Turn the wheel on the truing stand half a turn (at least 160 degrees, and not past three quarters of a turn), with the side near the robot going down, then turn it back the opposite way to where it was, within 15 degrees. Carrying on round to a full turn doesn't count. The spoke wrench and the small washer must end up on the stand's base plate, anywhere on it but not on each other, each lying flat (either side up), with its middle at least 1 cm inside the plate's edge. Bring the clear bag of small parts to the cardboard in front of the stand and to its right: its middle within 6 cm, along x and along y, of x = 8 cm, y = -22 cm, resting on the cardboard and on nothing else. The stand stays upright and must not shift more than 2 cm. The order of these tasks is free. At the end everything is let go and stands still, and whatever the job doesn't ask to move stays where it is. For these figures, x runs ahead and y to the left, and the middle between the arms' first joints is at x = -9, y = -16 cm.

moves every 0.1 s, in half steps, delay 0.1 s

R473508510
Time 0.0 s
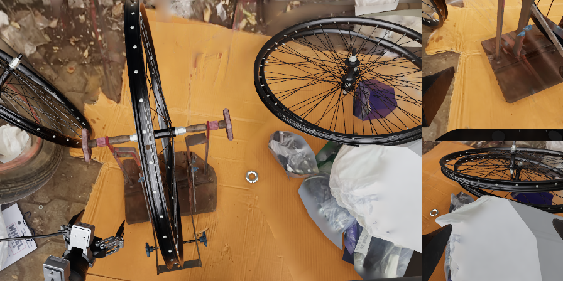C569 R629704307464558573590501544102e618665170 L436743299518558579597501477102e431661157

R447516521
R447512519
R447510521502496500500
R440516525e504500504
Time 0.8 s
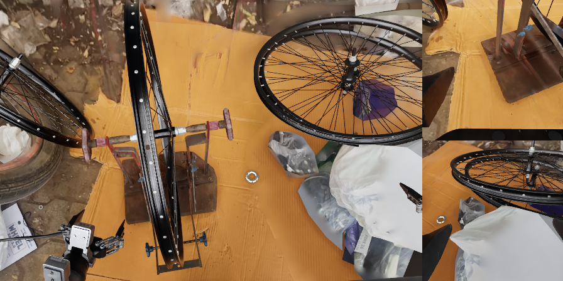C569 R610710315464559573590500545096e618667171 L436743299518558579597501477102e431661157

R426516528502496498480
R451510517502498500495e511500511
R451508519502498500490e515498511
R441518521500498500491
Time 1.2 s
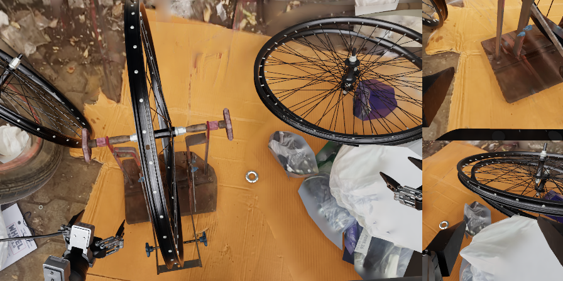C569 R600713319464558573589499545074e618670174 L436743299518558579597501477102e431661157

R424520524500496500493
R451510517
R451512515500498502492
R445522519500498500492e511510523
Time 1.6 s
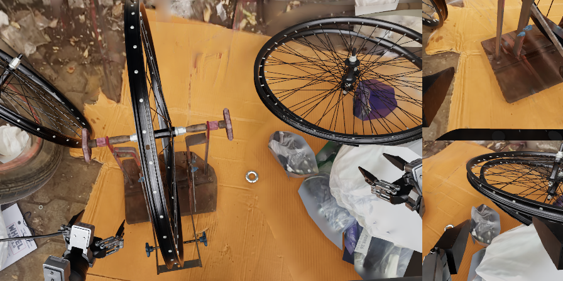C569 R589716323463558572589498546065e619673178 L436743299518558579597501477102e431661157

R429528520502496500495e512514527
R451518511
R453524509500498502495
R449532513500498500495
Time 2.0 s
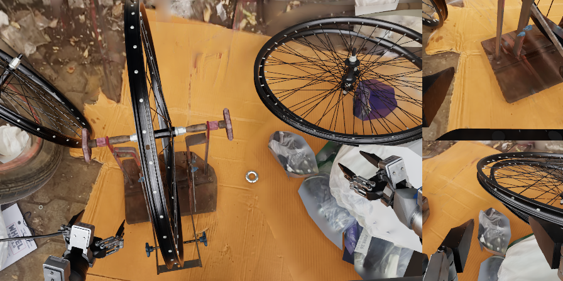C569 R579721326462558572588498548059e619675181 L436743299518558579597501477102e431661157

R433540510e498520526
R457526508e507508518
R458532502498496502500
R454540505
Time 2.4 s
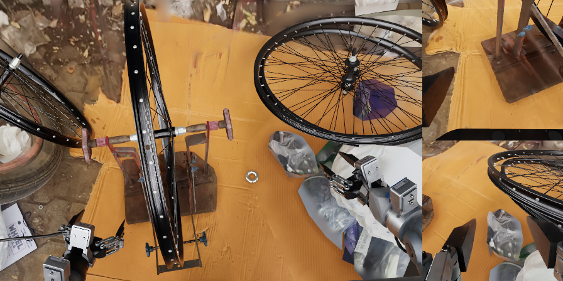C569 R569727327461558572587498549055e618679185 L436743299518558579597501477102e431661157

R442552503500496502500
R460534502
R464536500
R456542503500498500500
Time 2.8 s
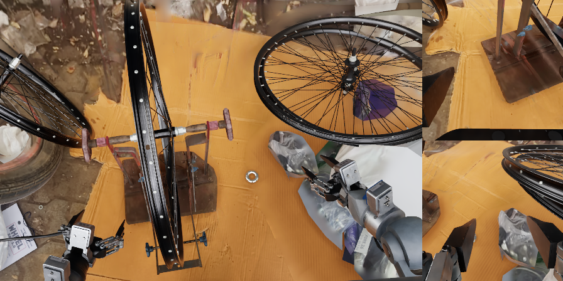C569 R561735328459557571586498551055e616682187 L436743299518558579597501477102e431661157

R442554499e487520521
R464536500e497512518
R466540500498496500500
R460548504
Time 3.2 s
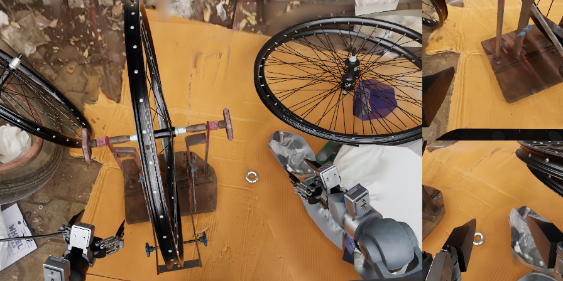C569 R552743328458557570585499552055e613685190 L436743299518558579597501477102e431661157

R452560501498498502500
R466542498
R474544502
R472556506500498500500
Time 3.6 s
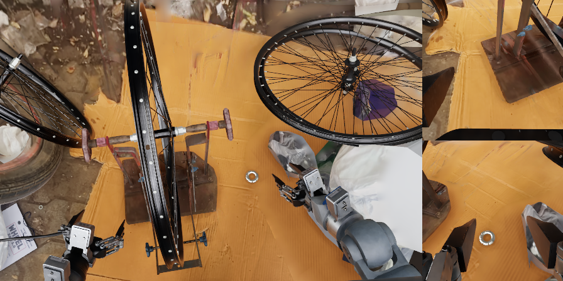C569 R545752329457557570585499553055e609689193 L436743299518558579597501477102e431661157

R462570502
R478548501
R482550503
R483560509500498500500
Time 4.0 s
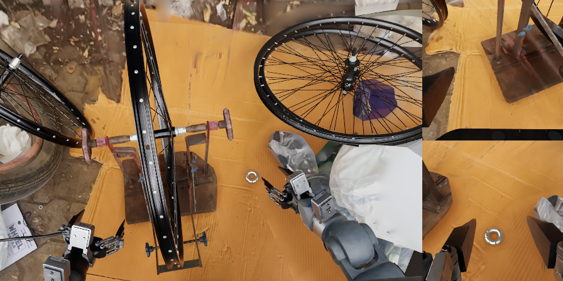C569 R540762329456557569584500554055e605692197 L436743299518558579597501477102e431661157

R478576505
R486552501
R490548501
R494548508e500510528
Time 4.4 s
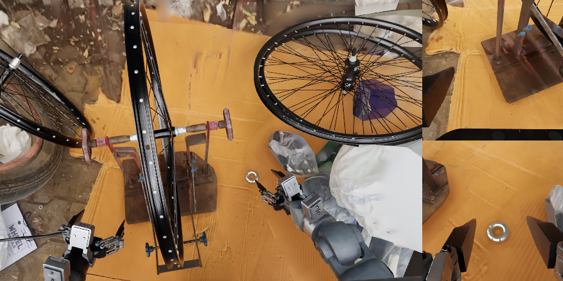C569 R537773330455557568584500555055e602695201 L436743299518558579597501477102e431661157

R492550506e502508530
R494542502
R496534502
R496526502
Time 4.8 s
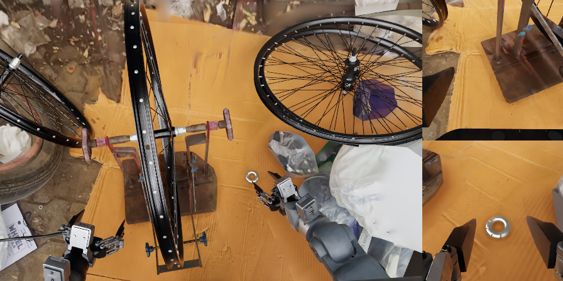C569 R536781331455558568584500555055e602696205 L436743299518558579597501477102e431661157

R496522502
R496518504e509502519
R496514502e513500519
R498512502
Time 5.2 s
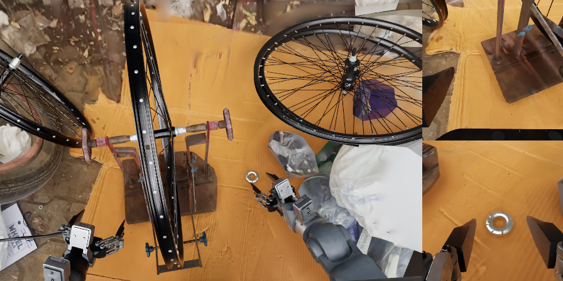C569 R535785331455558568584500555055e602697208 L436743299518558579597501477102e431661157

R498514502
R498514502
R496510502
R496504500
